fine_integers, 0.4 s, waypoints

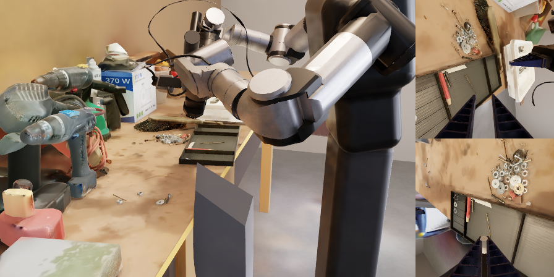R 381 -259 122, 15 64 -76, 9 -77 -63, 8. L 381 -83 145, 16 -82 -56, -21 -58 79, 25. Camera 289 1148 459, 5 -95 -31, -100 -5 0
38103,-25923,12183,-24406,-469,-2211,829,38109,-8304,14546,21695,-1468,2947,2529

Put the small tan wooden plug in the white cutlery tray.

37382,-30602,11986,-25444,-47,-2001,0,37856,-7486,15106,21697,-1491,2952,2574
